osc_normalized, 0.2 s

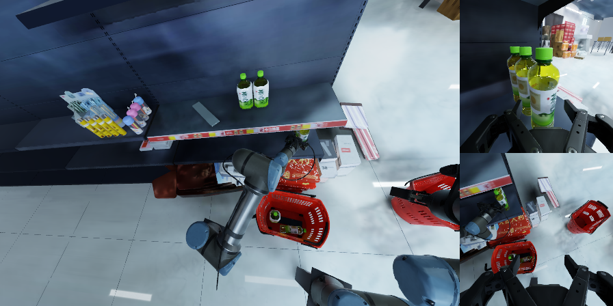R 373 -367 1023, 45 -1 -89, -1 -100 0, 87. L 803 -40 652, 90 -30 -32, -30 -95 4, 84. Camera 71 4 1596, 42 35 -84, 38 -90 -19

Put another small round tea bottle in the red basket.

[0.000, 0.000, 0.000, 0.000, 0.000, 0.000, -1.00, 0.089, -0.029, -0.032, 0.009, 0.008, 0.012, -0.93]
